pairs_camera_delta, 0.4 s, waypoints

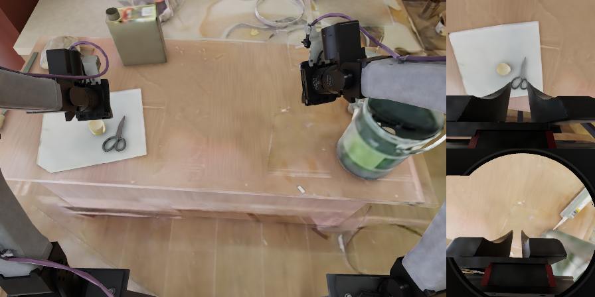R 216 -132 734, -13 -17 98, 98 -20 9, 20. L -334 -98 798, -4 -15 99, 100 -7 3, 38. Camera 759, -1 -49 -87

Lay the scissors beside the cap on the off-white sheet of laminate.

R: position x=+0 y=+0 z=+0 rotation rx=-0.2 ry=+0.0 rz=-0.3 grip=-1 | L: position x=+4 y=-14 z=-7 rotation rx=+2.3 ry=+0.4 rz=+0.6 grip=+1
